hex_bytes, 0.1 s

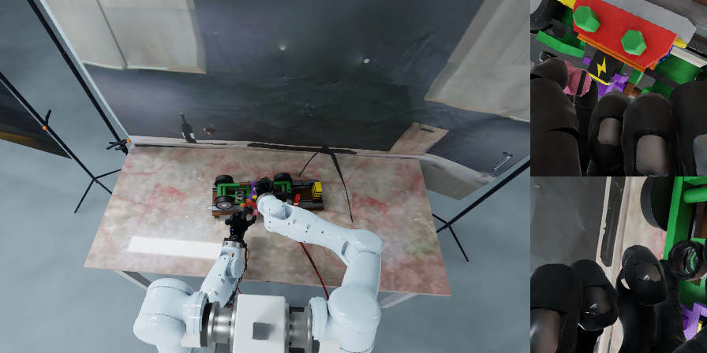R 28 1094 629, 50 77 41, 59 4 -80, 21, tips -28 -123 202, -4 -156 187, -6 -127 125, 12 -123 117, 18 -112 91. L -51 1133 540, 79 23 56, -50 -28 82, 16, tips -3 133 207, 10 147 194, 4 121 123, 13 120 110, 29 119 94. Camera 1274, 0 84 54, 100 0 0

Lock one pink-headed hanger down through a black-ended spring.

7E57FA8107FE80A7F6FFF800800800800800800800800800800800800800800800800800800800800800FFF800800800800800800800800800800800800800800800
